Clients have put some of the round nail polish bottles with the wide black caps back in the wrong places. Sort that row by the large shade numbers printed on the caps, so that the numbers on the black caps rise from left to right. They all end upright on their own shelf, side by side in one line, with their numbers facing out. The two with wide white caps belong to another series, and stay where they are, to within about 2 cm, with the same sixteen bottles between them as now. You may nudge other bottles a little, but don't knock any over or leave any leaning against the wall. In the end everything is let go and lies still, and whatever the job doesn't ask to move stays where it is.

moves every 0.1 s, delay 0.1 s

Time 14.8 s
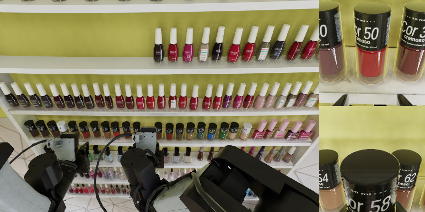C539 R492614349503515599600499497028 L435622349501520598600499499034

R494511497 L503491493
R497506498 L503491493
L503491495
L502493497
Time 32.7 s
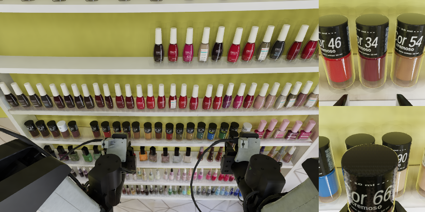C539 R558616345503517598600500497028 L471620348503518598600501497033

L501501506
L501502514
L500504520
L501505519
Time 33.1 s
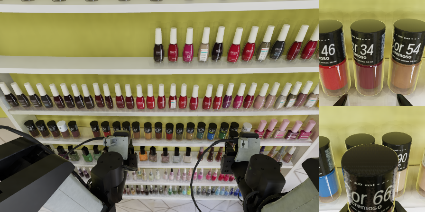C539 R558616345503517598600500497028 L473619352503516599600500497033

L497505515
L497505508
L498504504
L498504502
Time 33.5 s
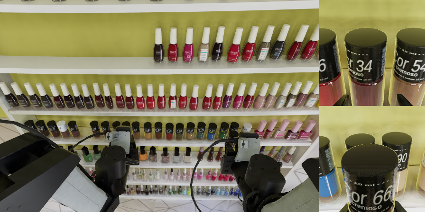C539 R558616345503517598600500497028 L473620355502516599600500498033

L498504501
L498504501
L498504501
L498503504
L499502506
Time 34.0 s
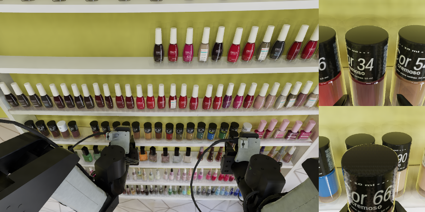C539 R558616345503517598600500497028 L472620356503517598600500497033

L500501512
L501501516
L501500515
L501500511
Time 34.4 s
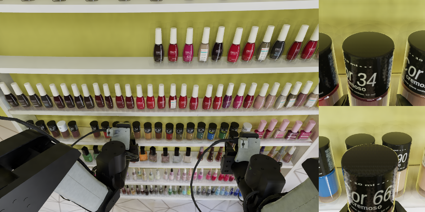C539 R558616345503517598600500497028 L472621360503518598600500497033

L501500506500500501488
L500500503499500501488
L500501501499500501492
L500501500500500501493
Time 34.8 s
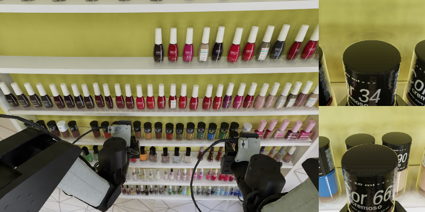C539 R558616345503517598600500497028 L473621362503518598600500497028

L499501499500500501493
L499500499
L499499499
L500491499
L500483498
L500479492
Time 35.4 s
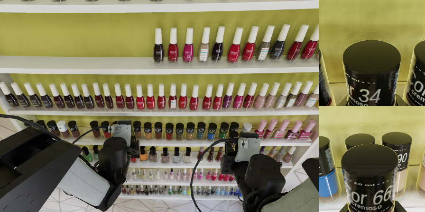C539 R558616345503517598600500497028 L473620362503519598600501497028

L500475486
L500477475503500499490
L500481467503500499490
L496486465
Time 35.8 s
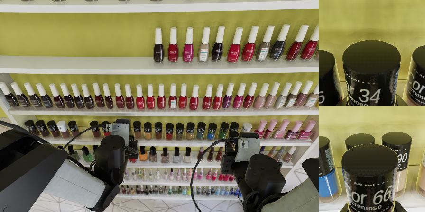C539 R558616345503517598600500497028 L472618357503521598600502496028

L492487466503499499490
L474486474504498498490
L460487480504498498490
L441489487503499499490
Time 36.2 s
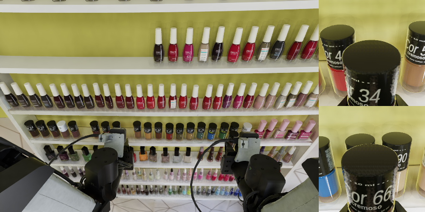C539 R558616345503517598600500497028 L465617349502520598600501497028

L429491491
L436490492503504499490
L449490493503507499490
L472490493503509500490
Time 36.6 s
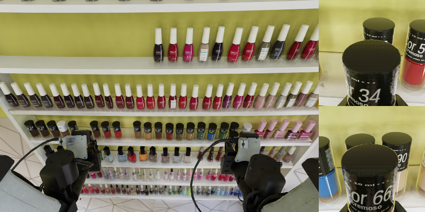C539 R558616345503517598600500497028 L438618348496521598600500504028

L487489494503509500490
L502489494503508500490
L506488494503506500490
L506489494503504501490
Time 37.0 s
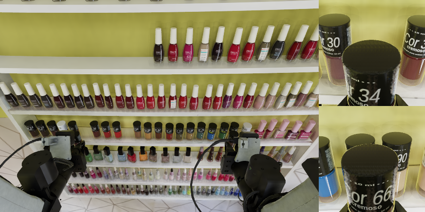C539 R558616345503517598600500497028 L434618348501521598600499499028

L504489494503502501490
L502490494503501501490
L502490494
L502492496
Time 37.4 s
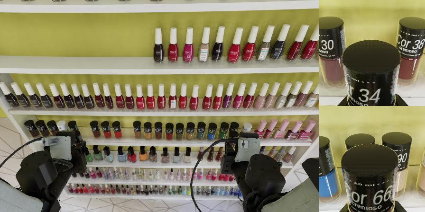C539 R558616345503517598600500497028 L435617347503520598600499497028

L501494498
L501498499
hold
hold
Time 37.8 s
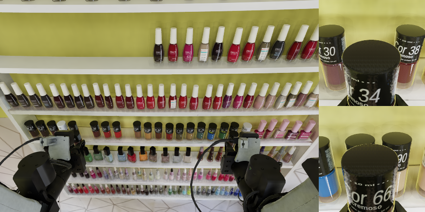C539 R558616345503517598600500497028 L435615347503518598600500497028

hold
L500500504
L500501508
L500501519
L500502529
L500504530
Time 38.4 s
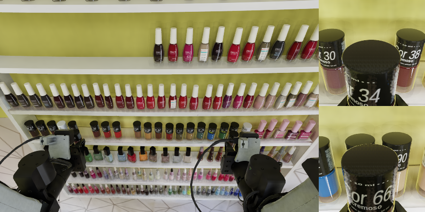C539 R558616345503517598600500497028 L435614350503517599600500497028

L500508524
L500508515
L499507511
L499507509
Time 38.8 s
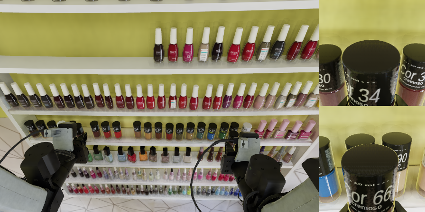C539 R558616345503517598600500497028 L434614354503517599600500497028

L500507508
L500507508
L499507508
L499506509
L499503509
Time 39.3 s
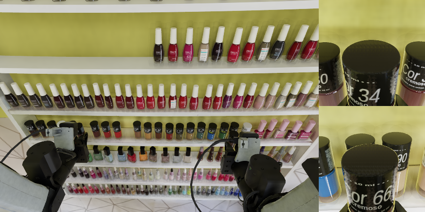C539 R558616345503517598600500497028 L434616356503518598600500497028

L500504513
L500506517
L500510516
L500511512
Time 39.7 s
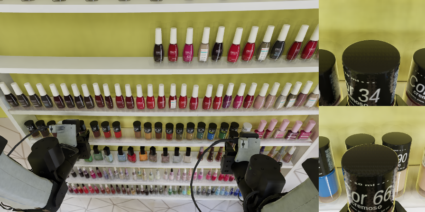C539 R558616345503517598600500497028 L434617360503518598600500497028

L500509506
L500504503
L501500502
hold
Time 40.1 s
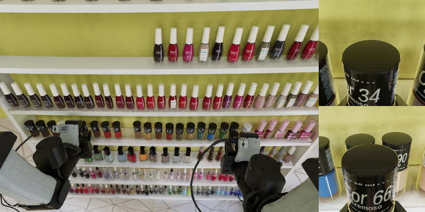C539 R558616345503517598600500497028 L434620362503519598600500497028

L500500502501500500514
L501500502501500500505
hold
hold
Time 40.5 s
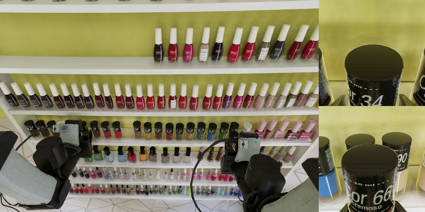C539 R558616345503517598600500497028 L434619362503518598600500497033

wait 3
L500498498
L500497496
L499493489
L499489482
L499489471
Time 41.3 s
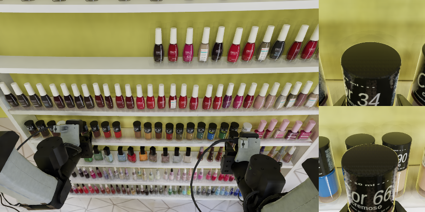C539 R558616345503517598600500497027 L435620361503518598600500497033

L499489464
L505494466
L511497470
L529499479
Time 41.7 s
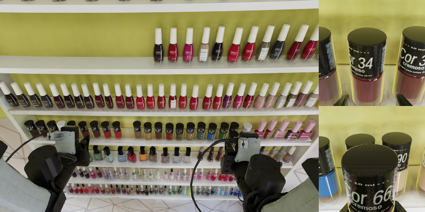C539 R558616345503517598600500497027 L437618352504518598600500496033

L541501485
L540501489
L529505491499495499500
L510507493498493499500
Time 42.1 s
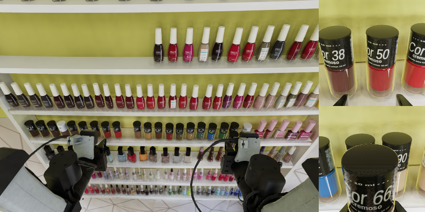C539 R558616345503517598600500497027 L453617349508516598600501491033

L500507495498493499500
L493504497498494499500
L493503497498496498500
L495503497499498498500
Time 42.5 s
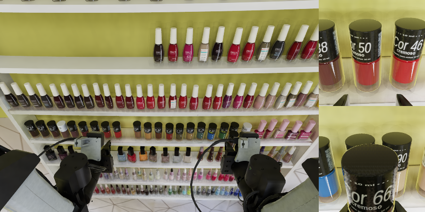C539 R558616345503517598600500497028 L454618349504517598600502495033

L496502497
L496503497
L497503497
L497503497
